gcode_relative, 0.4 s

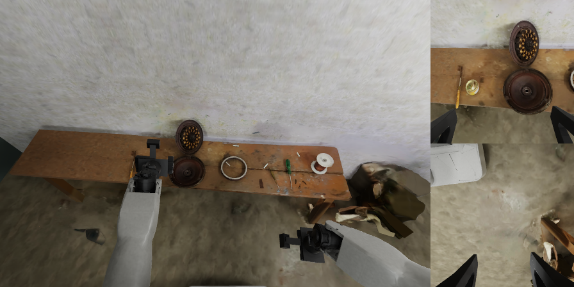R 288 -254 334, 0 1 -100, 99 -12 0, 50. L 595 294 462, 78 9 -62, 1 -99 -13, 89. Base. Camera 162 59 1192, 57 0 -82, 0 -100 -1

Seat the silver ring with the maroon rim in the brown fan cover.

T1 G91 G1 X0.0 Y0.0 Z0.0 A0.0 B0.0 C0.0 S49.7
M100 (base) 19.2 3.7 0.5
